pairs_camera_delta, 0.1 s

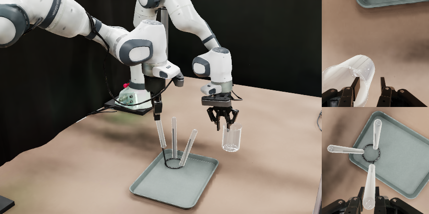R -16 30 1298, 4 87 49, 16 47 -86, 20. L 276 94 1545, 9 94 34, -88 -8 47, 41. Camera 767, 0 -92 -38

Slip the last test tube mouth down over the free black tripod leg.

R: position x=-2 y=+12 z=+5 rotation rx=-0.4 ry=+0.9 rz=+0.2 grip=-20 | L: rotation rx=+0.0 ry=+0.0 rz=-0.1 grip=-1
